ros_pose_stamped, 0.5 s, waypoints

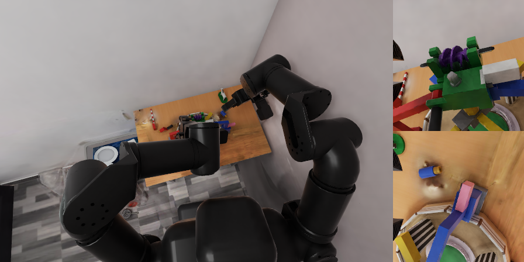R 511 -141 132, 10 35 -93, -41 87 29, 52. L 442 79 195, 64 19 -74, -76 18 -62, 24. Camera 163 52 908, 31 -4 -95, -15 -99 -1
right_pose: {position: {x: 0.5108, y: -0.1410, z: 0.1319}, orientation: {x: -0.200, y: 0.962, z: 0.166, w: 0.085}}
right_gripper: {position: 0.0520}
left_pose: {position: {x: 0.4423, y: 0.0789, z: 0.1955}, orientation: {x: -0.620, y: 0.697, z: -0.156, w: 0.324}}
left_gripper: {position: 0.0237}

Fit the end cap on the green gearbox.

right_pose: {position: {x: 0.5079, y: -0.1298, z: 0.1084}, orientation: {x: -0.254, y: 0.958, z: 0.123, w: 0.045}}
right_gripper: {position: 0.0523}
left_pose: {position: {x: 0.4422, y: 0.0789, z: 0.1955}, orientation: {x: -0.621, y: 0.697, z: -0.155, w: 0.324}}
left_gripper: {position: 0.0242}
